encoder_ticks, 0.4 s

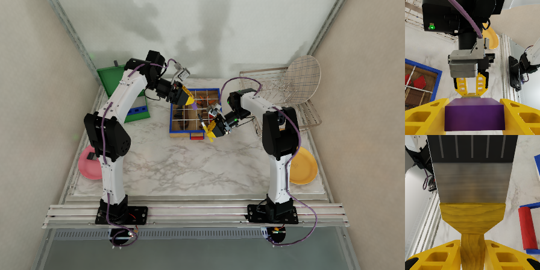R joints 20 124 96 -77 -65 -71, 314 -50 139, -38 83 -41, 84 12 -53, 18. L joints -16 124 126 -76 64 36, 384 28 278, -15 -90 -41, -85 -9 52, 41. Camera -116 -2 854, 51 -2 -86, -1 -100 2
2273,3464,3137,1175,1307,1238,18,1861,3455,3487,1188,2781,2457,41

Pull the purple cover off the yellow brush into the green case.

2185,3291,2972,1194,1441,1353,0,1951,3474,3492,1132,2691,2547,0
